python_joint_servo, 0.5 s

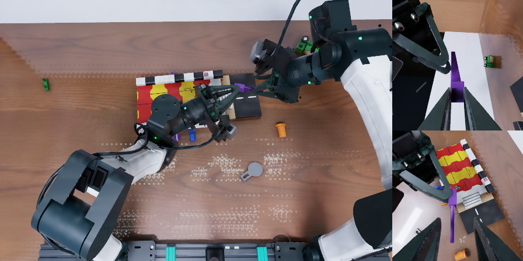R joints 8 103 99 -68 -38 -59, 376 -97 241, 18 65 -74, 96 -28 -1, 40. L joints -28 104 44 63 35 83, 371 -47 218, 47 -88 3, -5 -6 -100, 16. Camera 54 30 794, 35 2 -93, 0 -100 -2
right.servo_j([0.145, 1.791, 1.736, -1.181, -0.672, -1.036])
right.gripper.move(0.040)
left.servo_j([-0.493, 1.813, 0.760, 1.097, 0.615, 1.448])
left.gripper.move(0.016)

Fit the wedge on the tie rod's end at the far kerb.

right.servo_j([0.183, 1.787, 1.667, -1.111, -0.662, -0.989])
right.gripper.move(0.038)
left.gripper.move(0.000)
